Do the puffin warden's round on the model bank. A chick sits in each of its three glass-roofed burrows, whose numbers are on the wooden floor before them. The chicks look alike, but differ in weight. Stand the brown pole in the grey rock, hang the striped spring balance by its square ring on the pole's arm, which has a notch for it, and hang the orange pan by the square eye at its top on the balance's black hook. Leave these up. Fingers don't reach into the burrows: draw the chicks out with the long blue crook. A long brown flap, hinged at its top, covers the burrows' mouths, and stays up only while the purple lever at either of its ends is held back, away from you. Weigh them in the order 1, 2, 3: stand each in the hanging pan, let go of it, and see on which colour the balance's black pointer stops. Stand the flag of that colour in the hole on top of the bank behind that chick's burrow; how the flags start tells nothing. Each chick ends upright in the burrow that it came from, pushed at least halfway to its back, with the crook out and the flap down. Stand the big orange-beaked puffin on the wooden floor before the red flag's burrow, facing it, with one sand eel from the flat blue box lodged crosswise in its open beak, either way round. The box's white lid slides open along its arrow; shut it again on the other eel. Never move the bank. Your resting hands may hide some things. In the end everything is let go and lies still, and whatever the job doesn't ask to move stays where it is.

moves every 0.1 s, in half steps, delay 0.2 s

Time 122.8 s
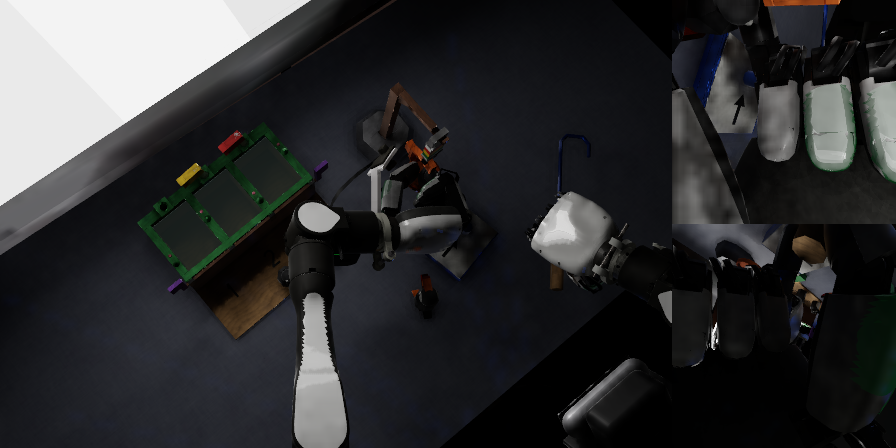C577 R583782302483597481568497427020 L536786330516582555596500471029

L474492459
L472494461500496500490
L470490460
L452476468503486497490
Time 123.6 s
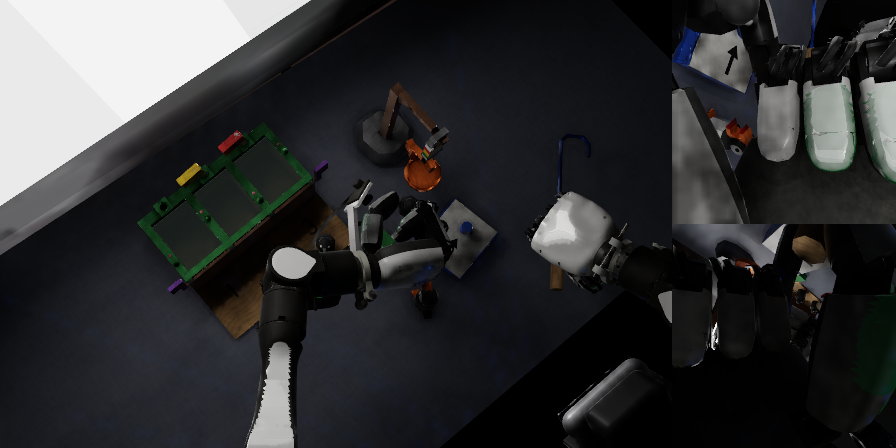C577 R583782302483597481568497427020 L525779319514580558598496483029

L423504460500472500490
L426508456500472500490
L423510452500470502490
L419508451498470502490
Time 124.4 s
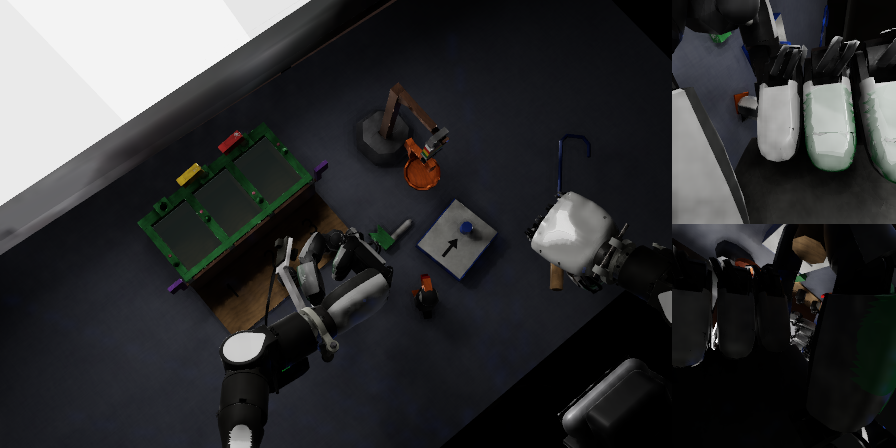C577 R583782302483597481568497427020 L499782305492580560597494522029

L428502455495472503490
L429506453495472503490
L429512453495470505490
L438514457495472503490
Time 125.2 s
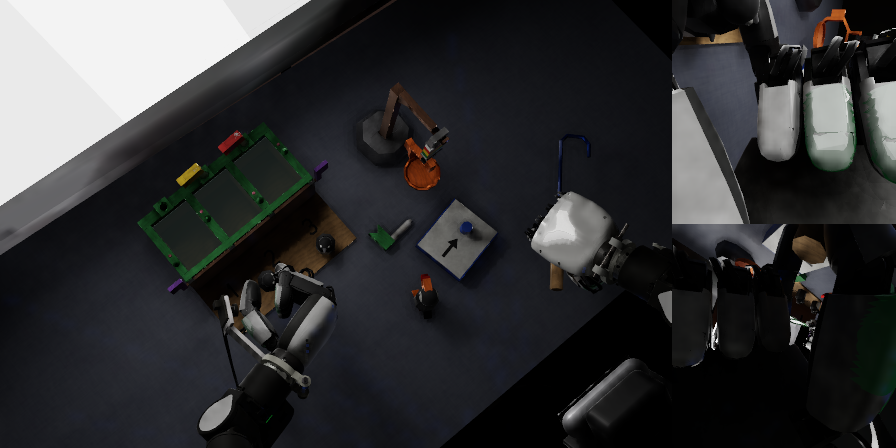C577 R583782302483597481568497427020 L476786291469581550583497556029

L482524480496492501490
L487522487500494502490
L488524489500494500490
L492524490
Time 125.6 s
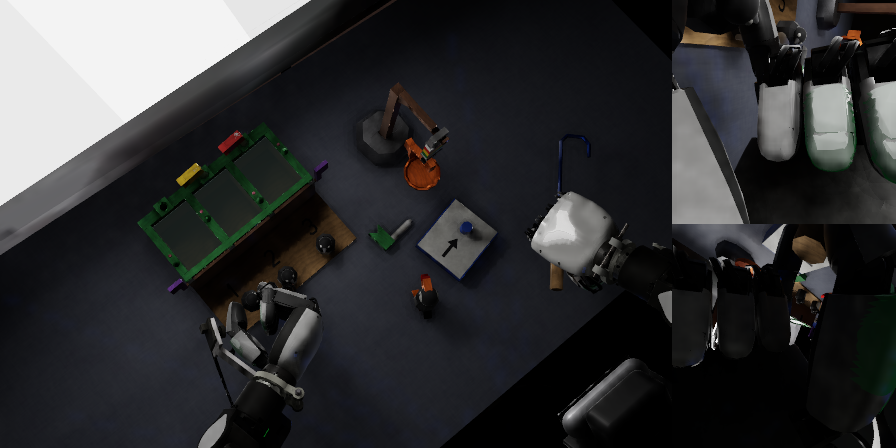C577 R583782302483597481568497427020 L471791286464582545578500562029

L497514495
L498510500
L500510502
L500512502
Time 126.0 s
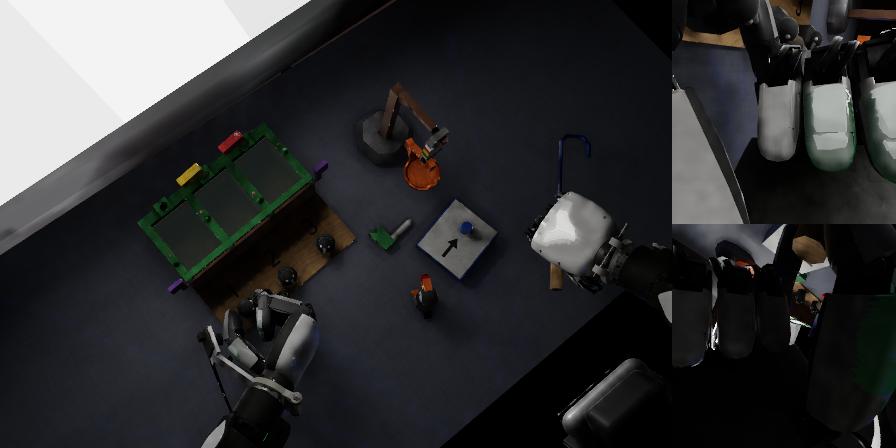C577 R583782302483597481568497427020 L471795285464582544577500563029

L500514500
L500514502
L500508502
hold
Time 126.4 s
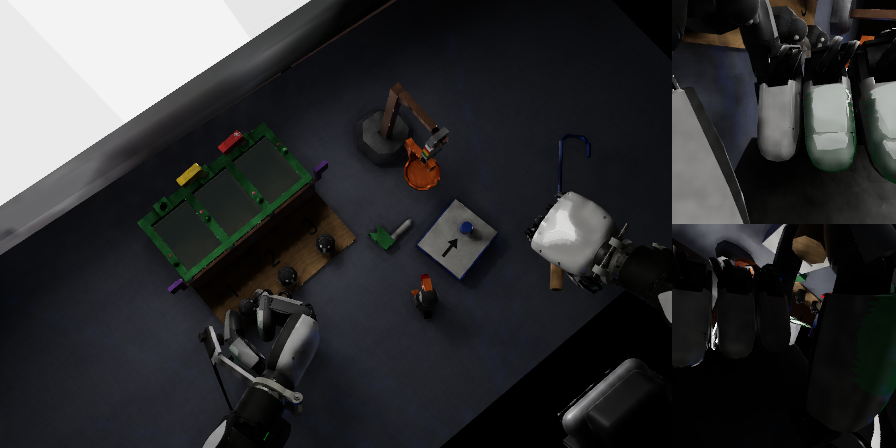C577 R583782302483597481568497427020 L471798285464582544577500563029

hold
L498496502
hold
hold
L498502502
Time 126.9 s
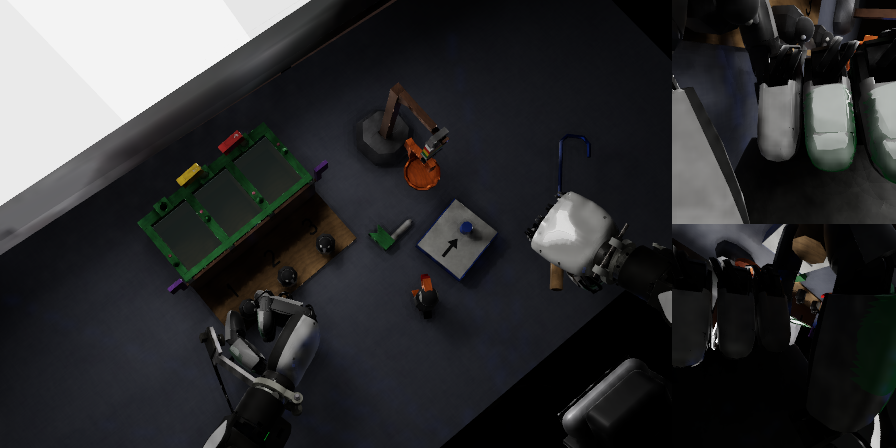C577 R583782302483597481568497427020 L471798285464582544577500563029

L498508502
L500514500
L502516498
L502514498
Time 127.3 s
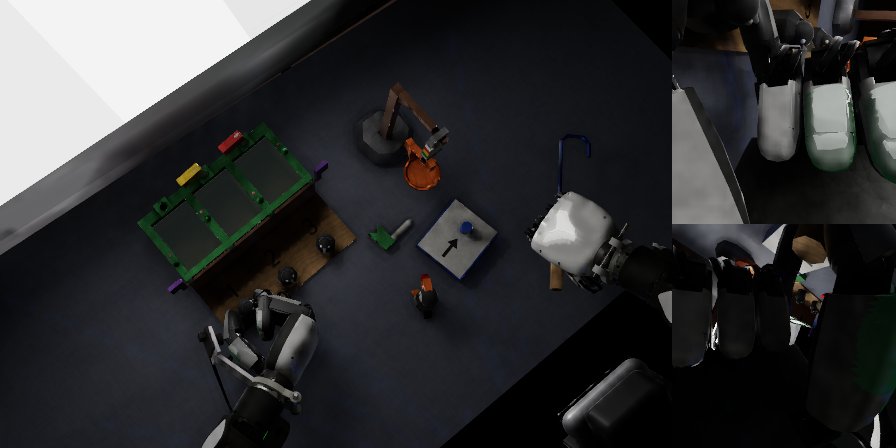C577 R583782302483597481568497427020 L470798285464581546577499563029

L500500500500500500490
hold
hold
hold
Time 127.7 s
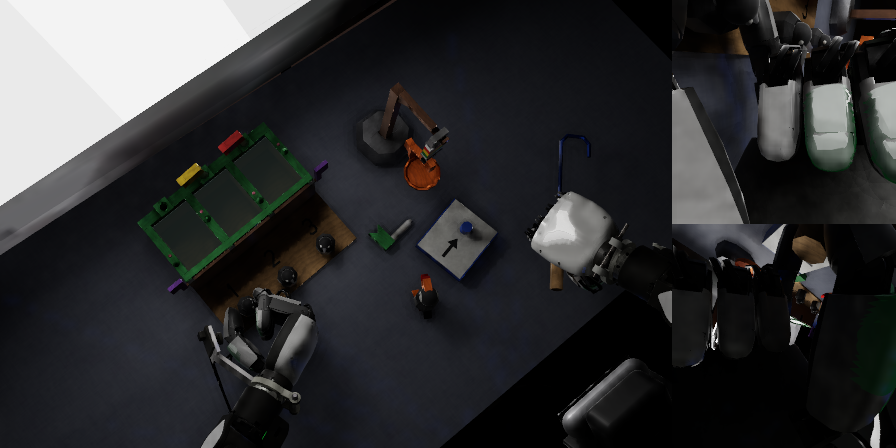C577 R583782302483597481568497427020 L470798286464581547578498563029

L498502500500500500520
L498502500500500500520
L500502500500500500517
L500502500500500500511
L500502500500500500508
L500502500500500500506
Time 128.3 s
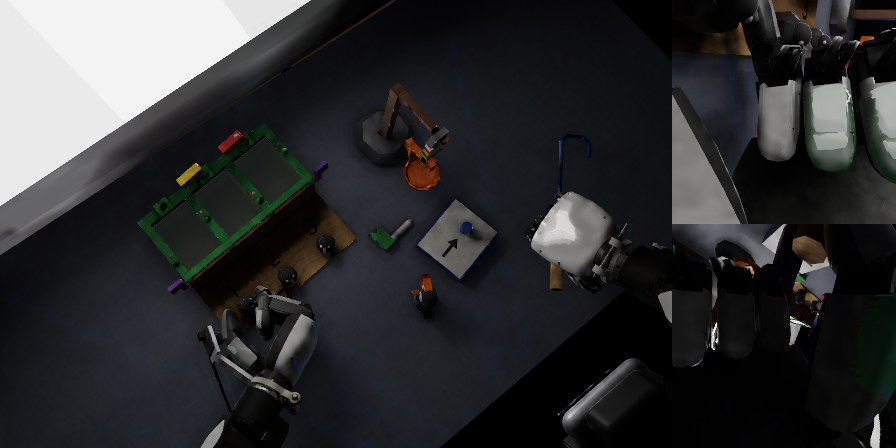C577 R583782302483597481568497427020 L470798286464581547578498563038

L500500500500500500505
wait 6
R512500509500508500490 L511488486
R522500519498516500490 L521478472
R541500536500526498490 L526472457496500501500
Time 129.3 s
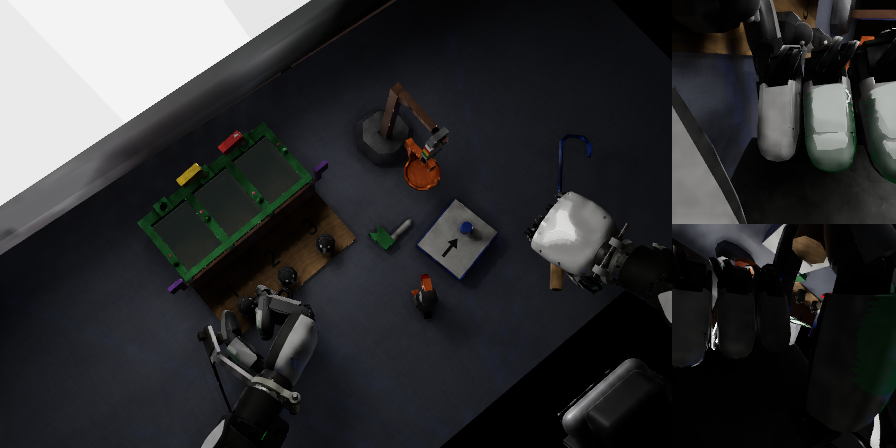C577 R583782302483597481567497426020 L470798285463581546577498564040

R554498549502532498490 L524470450493500503500
R560498553505534497490 L512480437484502507500
R560498553505532497490 L503492423473504510500
R538498533502520498490 L494496445479502510500
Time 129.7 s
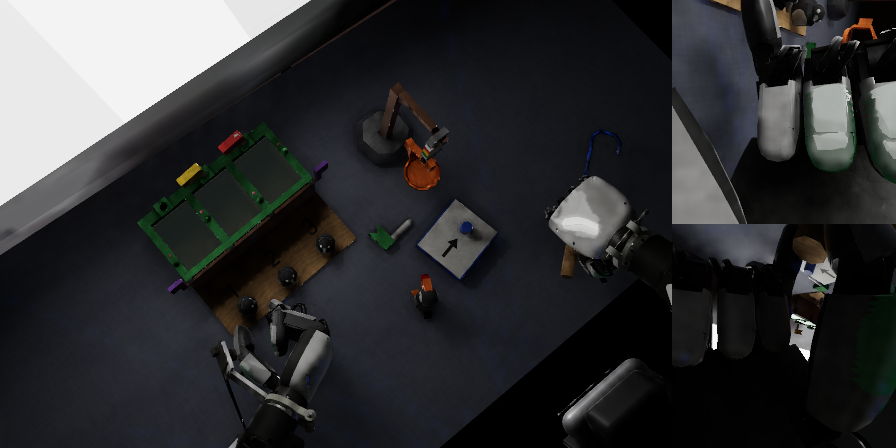C577 R591783309479596483551496414020 L476794277464582544578501562040

R529496525503512497490 L492494447479502512500
R522496519502512498490 L494496435472502514500
R517498516502508498490 L496496448477502511500
R508500510 L499490467477500511500
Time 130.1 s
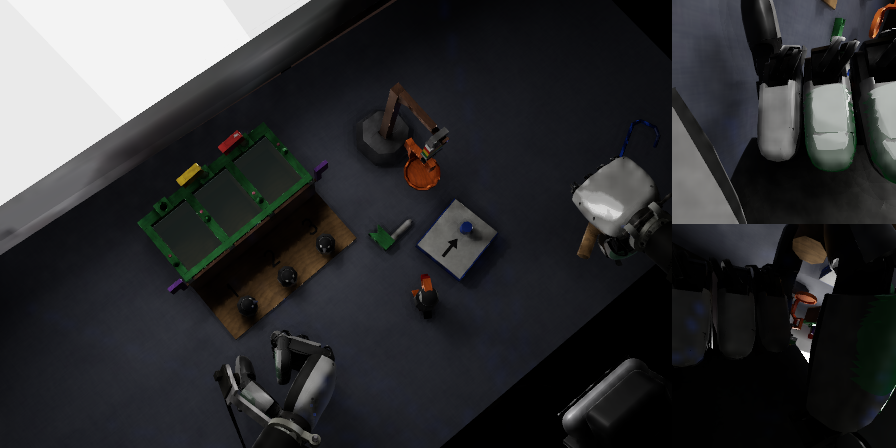C577 R597782314477596487540497409020 L477795265459586530579517559040

R503500503 L505488479473500512500
L513478505480498514500
L515472532491496514500
L520472548498492510500
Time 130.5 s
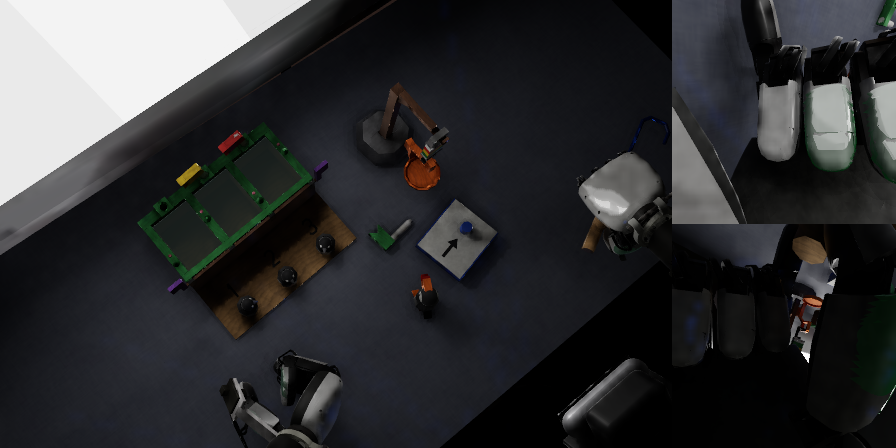C577 R598782315478597488538497408020 L478795260453587513577533554040

L522470556504492509500
L527470562511490507500
L530470566515492507500
L531476560514488503500
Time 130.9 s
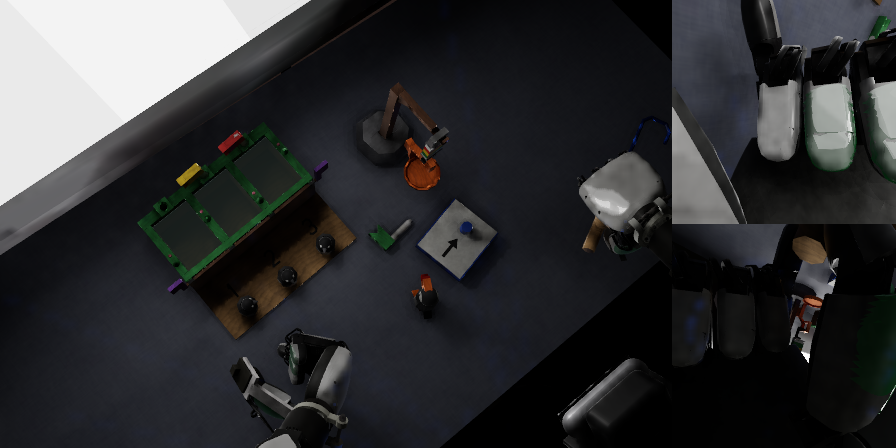C577 R598782315478597488538497408020 L480790268447584508570538560040

L530478558516486504500
L528482558520486502500
L525486559524488503500
L523492563532490503500
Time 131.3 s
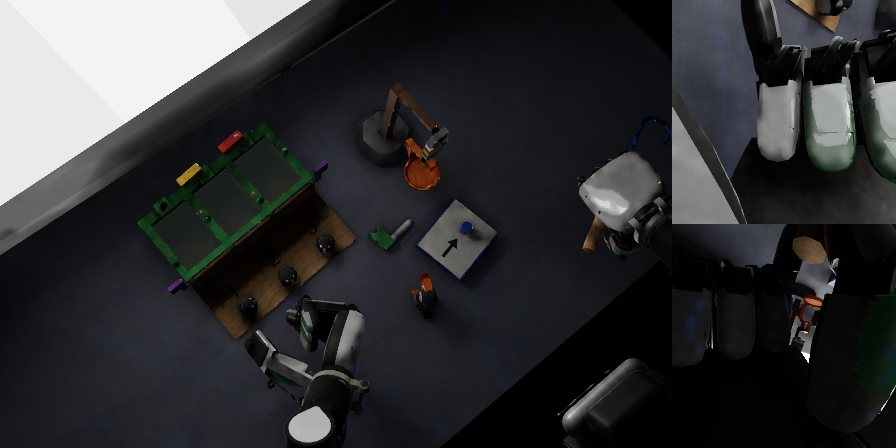C577 R598782315478597488538497408020 L484786277445583508561534572040

L521498560533490501500
L514504536518498502500
L509510531515498499500
L504512530517494496500
